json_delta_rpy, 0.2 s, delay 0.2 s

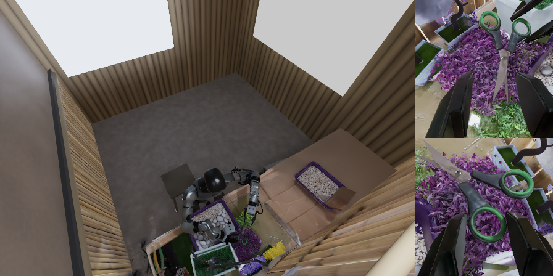R 327 38 129, 37 76 -54, 92 -20 35, 34. L 281 142 159, 67 -56 -48, -67 -73 -9, 39. Camera 456 -201 1433, -55 22 -80, 38 93 0

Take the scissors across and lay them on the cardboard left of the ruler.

{"right": {"position": {"x": 5.3, "y": 1.9, "z": 2.8}, "rotation": {"roll": -0.6, "pitch": 5.0, "yaw": -0.9}, "grip": 0.25}, "left": {"position": {"x": 0.8, "y": -3.1, "z": -1.4}, "rotation": {"roll": 0.0, "pitch": 0.2, "yaw": -0.3}, "grip": 0.46}}
